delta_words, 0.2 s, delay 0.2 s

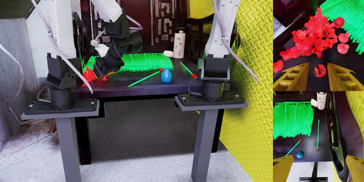R 254 -18 890, -5 87 50, 100 1 8, 94. L -137 272 818, -46 76 47, 69 -4 73, 32. Camera 638, 0 39 92, 100 0 0

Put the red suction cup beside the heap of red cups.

R tipaway 0 L left 7 up 27 near 3 tipnear 1 tipleft 2 open 1
